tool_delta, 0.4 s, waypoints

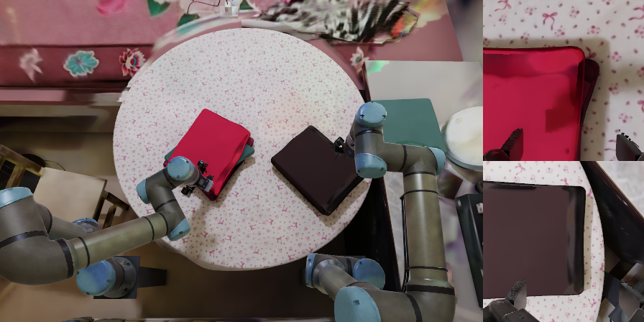R 403 1058 373, 12 99 -12, 69 -17 -71, 88. L -145 1251 368, 9 99 15, -48 17 -86, 88. Camera 1355, 2 94 34, 100 -2 0

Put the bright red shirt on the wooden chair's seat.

R500500500500500500499 L501503514500500500501
